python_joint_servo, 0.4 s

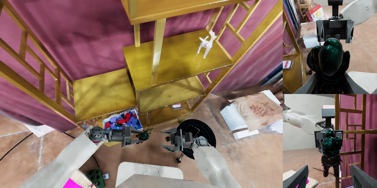R joints 15 -19 19 84 -34 29 84, 292 -21 392, -4 95 31, 100 5 -2, 63. L joints -23 41 -21 -109 11 -8 51, 290 83 397, 11 -95 -31, -99 -11 -2, 35. Torso joints -298. Base. Head 6 62. Camera 155 65 1099, 47 5 -88, 10 -99 0
right.servo_j([0.269, -0.325, 0.329, 1.469, -0.586, 0.500, 1.474])
right.gripper.move(0.063)
left.servo_j([-0.396, 0.711, -0.359, -1.900, 0.196, -0.145, 0.886])
left.gripper.move(0.035)
torso.move(-0.298)
base.move(0.000, 0.000, 0.000)
head.move(0.103, 1.081)

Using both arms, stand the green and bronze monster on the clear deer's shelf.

right.servo_j([0.250, -0.372, 0.387, 1.469, -0.623, 0.525, 1.431])
right.gripper.move(0.064)
left.servo_j([-0.392, 0.699, -0.360, -1.895, 0.222, -0.163, 0.901])
left.gripper.move(0.030)
head.move(0.103, 1.082)
